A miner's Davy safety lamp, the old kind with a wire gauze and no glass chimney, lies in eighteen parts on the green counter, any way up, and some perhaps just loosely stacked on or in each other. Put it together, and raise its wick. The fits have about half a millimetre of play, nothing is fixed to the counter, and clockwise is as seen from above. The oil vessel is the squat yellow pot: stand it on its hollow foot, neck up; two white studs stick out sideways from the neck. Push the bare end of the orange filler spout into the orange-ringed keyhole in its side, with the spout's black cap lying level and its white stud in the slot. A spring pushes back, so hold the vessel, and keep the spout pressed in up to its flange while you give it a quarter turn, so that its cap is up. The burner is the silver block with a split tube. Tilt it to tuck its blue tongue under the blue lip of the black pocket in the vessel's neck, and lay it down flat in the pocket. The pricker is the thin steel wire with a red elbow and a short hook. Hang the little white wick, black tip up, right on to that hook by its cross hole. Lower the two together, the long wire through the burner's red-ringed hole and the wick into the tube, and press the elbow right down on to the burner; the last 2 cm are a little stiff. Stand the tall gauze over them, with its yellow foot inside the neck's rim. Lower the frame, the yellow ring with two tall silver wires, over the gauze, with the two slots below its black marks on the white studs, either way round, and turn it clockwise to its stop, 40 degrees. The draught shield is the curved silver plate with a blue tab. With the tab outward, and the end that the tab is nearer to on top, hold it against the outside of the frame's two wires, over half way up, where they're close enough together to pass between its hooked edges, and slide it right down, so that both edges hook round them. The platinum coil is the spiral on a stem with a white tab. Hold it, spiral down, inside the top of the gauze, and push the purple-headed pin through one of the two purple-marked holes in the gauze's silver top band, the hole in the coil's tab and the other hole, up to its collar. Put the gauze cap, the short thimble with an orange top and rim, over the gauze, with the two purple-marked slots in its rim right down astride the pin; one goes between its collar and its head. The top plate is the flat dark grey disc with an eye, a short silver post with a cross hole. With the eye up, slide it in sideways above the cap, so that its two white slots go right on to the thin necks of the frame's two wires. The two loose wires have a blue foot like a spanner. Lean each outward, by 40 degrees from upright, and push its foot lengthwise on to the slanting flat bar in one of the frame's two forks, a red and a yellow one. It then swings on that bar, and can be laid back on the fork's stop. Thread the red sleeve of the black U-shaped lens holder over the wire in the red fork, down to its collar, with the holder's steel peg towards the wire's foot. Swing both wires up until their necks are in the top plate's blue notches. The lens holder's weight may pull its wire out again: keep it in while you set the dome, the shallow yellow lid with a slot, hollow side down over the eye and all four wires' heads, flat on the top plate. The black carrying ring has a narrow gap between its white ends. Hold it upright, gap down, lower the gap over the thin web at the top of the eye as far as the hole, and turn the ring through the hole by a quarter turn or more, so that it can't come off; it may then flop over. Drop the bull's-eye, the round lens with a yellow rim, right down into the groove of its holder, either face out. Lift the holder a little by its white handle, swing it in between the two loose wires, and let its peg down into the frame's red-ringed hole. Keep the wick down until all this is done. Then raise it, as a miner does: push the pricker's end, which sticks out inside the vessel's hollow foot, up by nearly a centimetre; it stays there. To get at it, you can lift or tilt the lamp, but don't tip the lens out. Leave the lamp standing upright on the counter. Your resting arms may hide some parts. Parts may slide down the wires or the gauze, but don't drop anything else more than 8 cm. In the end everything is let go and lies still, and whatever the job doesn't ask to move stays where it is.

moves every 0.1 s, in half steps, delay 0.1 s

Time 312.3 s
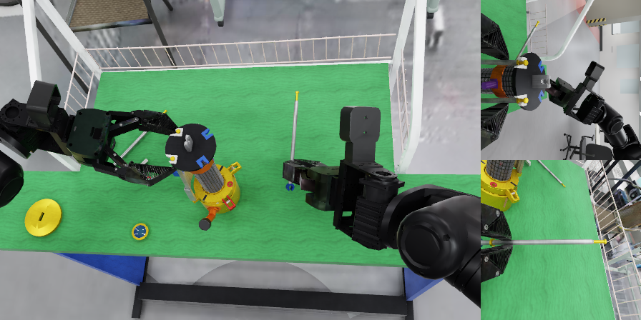C565 R489695331451561562585549518006e569625226 L453667324595526484484500401057e349644259

R461484517528502522495
R465486515528502522495e484542477
R465488511526502524495
R473488514526504524495
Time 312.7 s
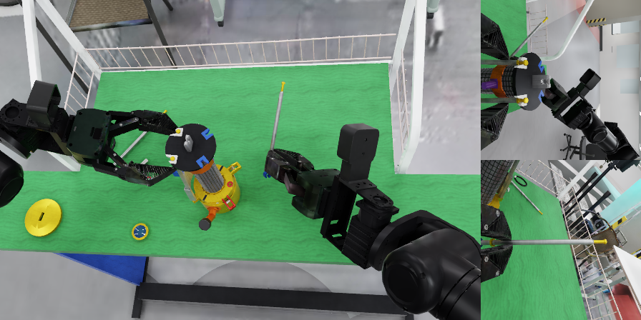C565 R482691334444541572577557527006e567631223 L453667324595526484484500401057e349644259

R475488512526502520495
R486500505515502513495
R488500503513502511495
R486496503517502513495
